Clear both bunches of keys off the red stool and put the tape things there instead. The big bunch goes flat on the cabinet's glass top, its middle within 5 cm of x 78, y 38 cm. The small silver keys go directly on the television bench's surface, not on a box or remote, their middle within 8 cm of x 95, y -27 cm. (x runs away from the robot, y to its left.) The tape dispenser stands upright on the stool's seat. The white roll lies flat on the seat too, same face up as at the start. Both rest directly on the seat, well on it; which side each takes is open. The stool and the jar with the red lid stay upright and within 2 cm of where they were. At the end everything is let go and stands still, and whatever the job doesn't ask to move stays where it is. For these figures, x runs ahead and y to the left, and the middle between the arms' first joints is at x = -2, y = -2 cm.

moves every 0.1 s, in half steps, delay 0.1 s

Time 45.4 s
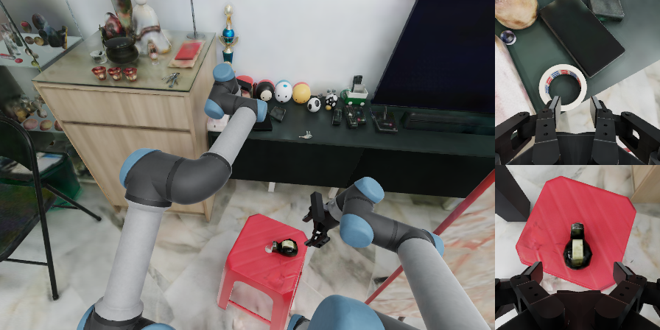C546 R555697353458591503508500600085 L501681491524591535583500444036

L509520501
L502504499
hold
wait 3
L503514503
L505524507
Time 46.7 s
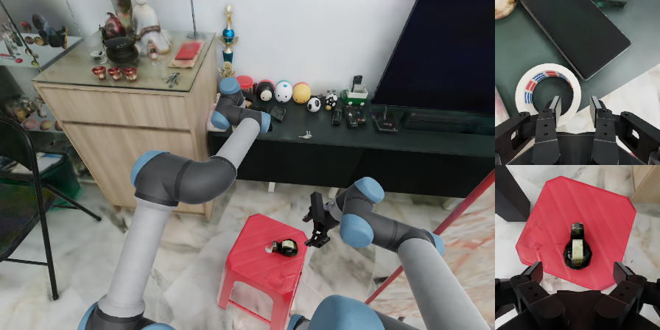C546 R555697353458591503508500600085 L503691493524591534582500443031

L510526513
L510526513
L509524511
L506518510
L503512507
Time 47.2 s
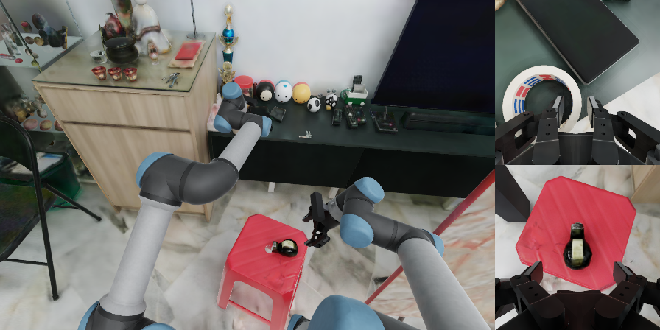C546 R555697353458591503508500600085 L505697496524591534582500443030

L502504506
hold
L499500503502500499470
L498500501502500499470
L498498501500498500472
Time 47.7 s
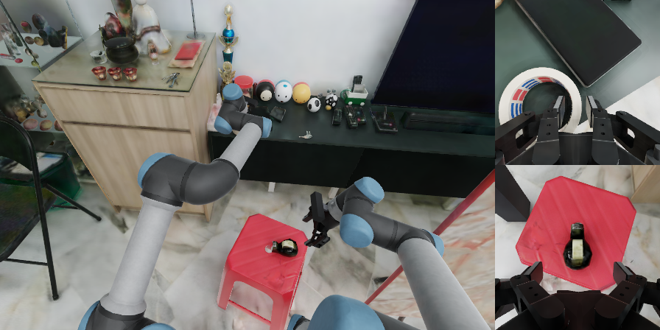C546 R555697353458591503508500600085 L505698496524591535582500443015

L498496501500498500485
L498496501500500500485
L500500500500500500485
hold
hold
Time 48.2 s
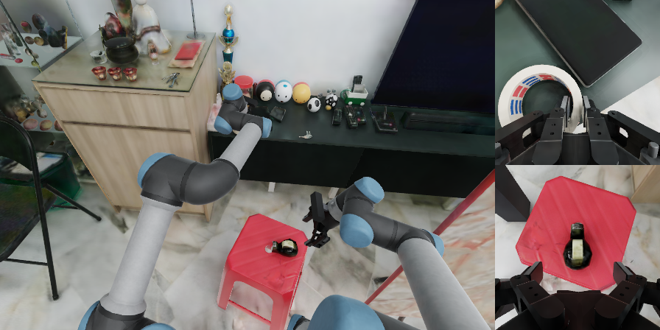C546 R555697353458591503508500600085 L505698496524591534583500444015

hold
hold
L500476500
L500454500
L501432480
L502426462
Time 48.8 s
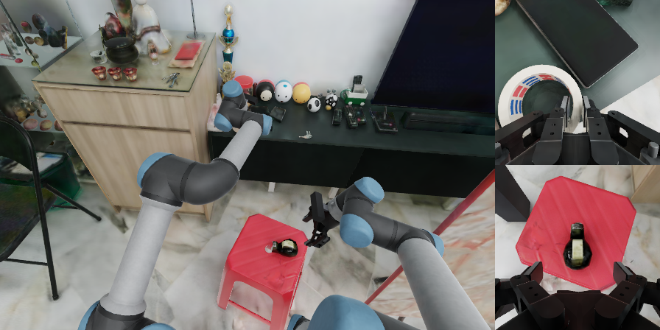C546 R555697353458591503508500600085 L505690494524591534583500444015

L502426432
L503430417
L502444421
L502454441
L502476469
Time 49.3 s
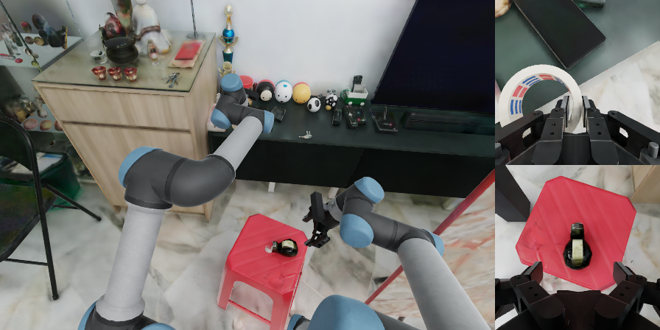C546 R555697353458591503508500600085 L505679480524591534583500444015

L501488487
L502496499
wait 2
L504500494500504500490
L511510480501510502490
L522524459499520503490
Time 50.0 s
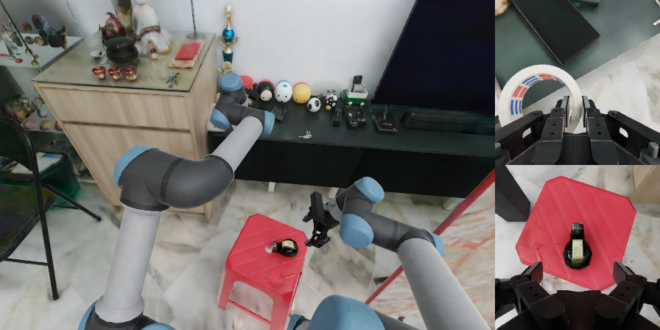C546 R555697353458591503508500600085 L506678477524591534581500442015

L531538433498530505490
L538550409496540506490
L542562386497550508490
L542568366496556506490
L538574346496562506490
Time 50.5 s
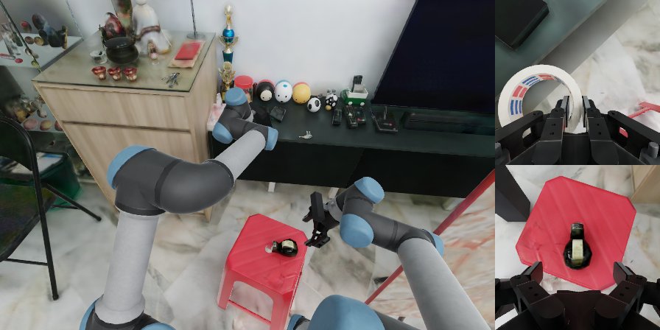C546 R555697353458591504508500600085 L514691456529593522558502419015

L532576329495566504490
L523580313497568503490
L514578302497570499490
L502576294497570499490
L492570291498570496490
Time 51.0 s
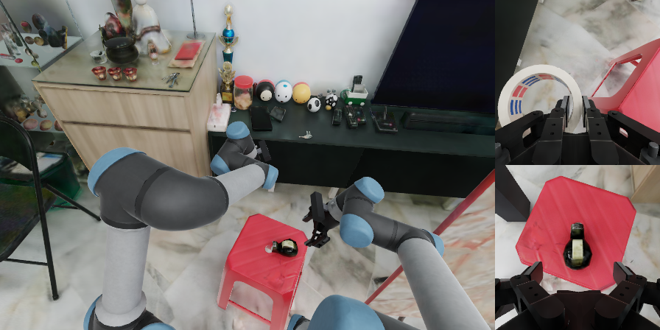C546 R555697353458591504508500600085 L518709412534594502508499400015

L480566294498566494490
L473558303497562493490
L467552315497556493490
L463544331499550492490
L462536354499544492490
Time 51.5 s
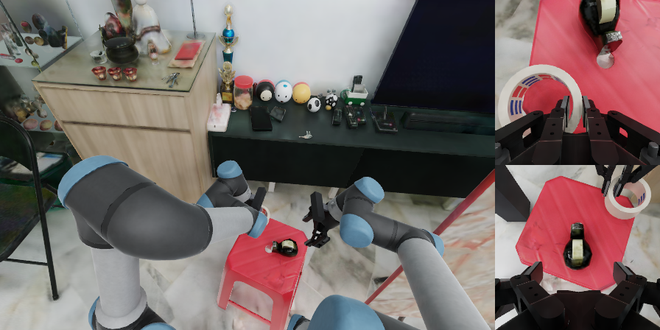C546 R555697353458591504508500600085 L511724365535592482457499410015

L466528380499536492490
L474520409500528494490
L484512444500516496490
L493504477499508498490
L500500494
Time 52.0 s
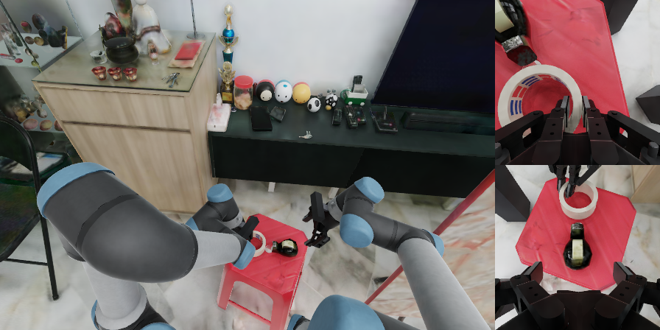C546 R555697353458591504508500600085 L506727349535591476443500418015

hold
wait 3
L500506500
L500510500
L499512498
L497512499
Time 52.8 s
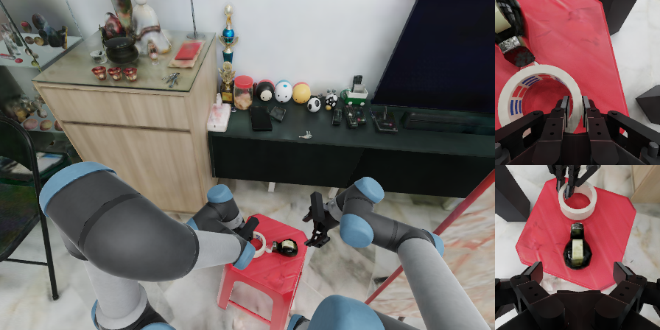C546 R555697353458591504508500600085 L507728349535591476443500418015

L497508499
L499504498
L499502498500500500519
L499502498500500500519
L500502500500500500519
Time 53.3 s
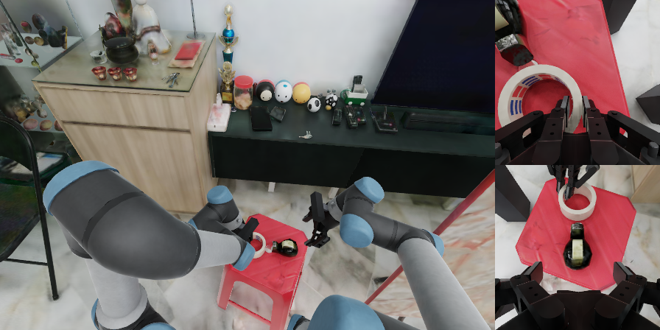C546 R555697353458591504508500600085 L507729349535591476443500418029

L500502500500500500509
hold
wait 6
L493484505
L487468510
L475438517
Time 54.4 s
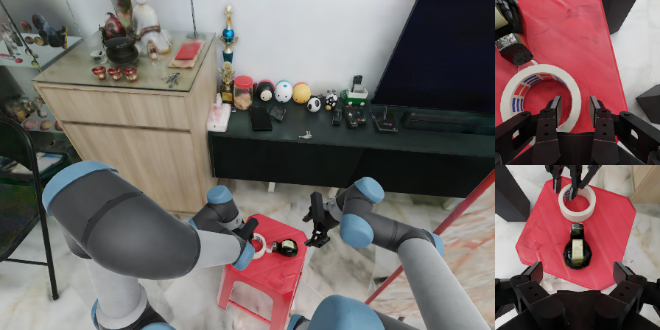C546 R555697353458591504508500600085 L505726350534591476443500418034

L470418521
L470398523500498500522
L476392521500500500522
L480392519502500499539
L481396517502500499526
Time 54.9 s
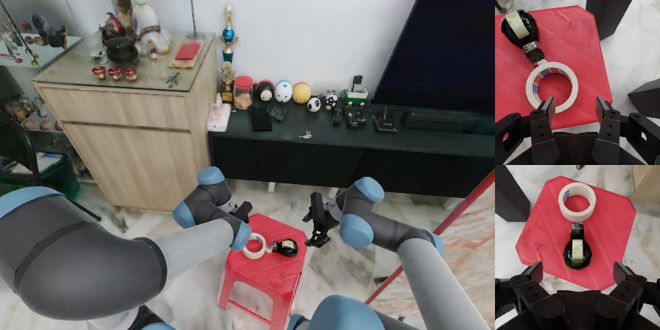C546 R555697353458591504508500600085 L499704354534591475443499418061

L484418513502500499530
L487436510502500499519
L494466507502500499509
L497484503
L499496503
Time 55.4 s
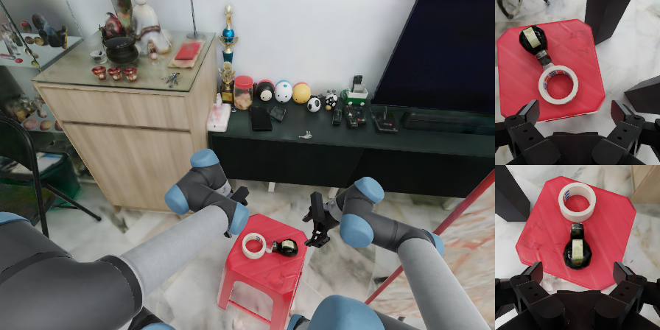C546 R555697353458591504508500600085 L497694355535591476443500418085

hold
hold
hold
hold
hold
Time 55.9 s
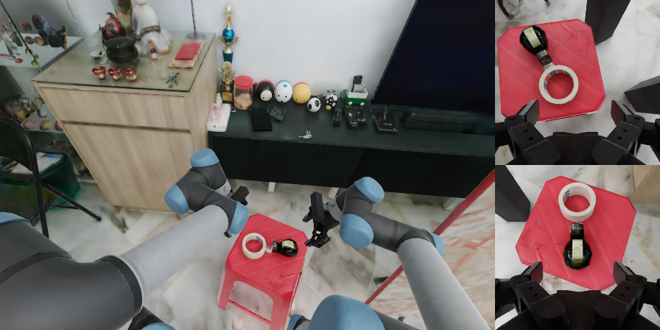C546 R555697353458591504508500600085 L497694356535591476443500418085

hold
hold
hold
hold
hold
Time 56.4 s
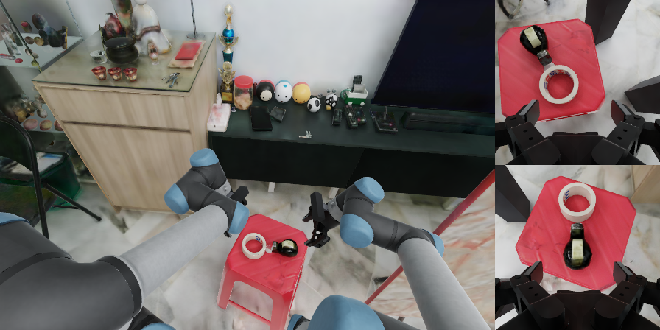C546 R555697353458591504508500600085 L497694356535591476443500418085

hold
hold
hold
hold
hold
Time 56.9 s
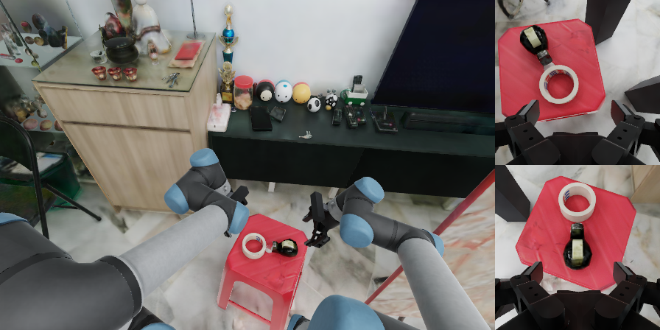C546 R555697353458591504508500600085 L497694356535591476443500418085

done
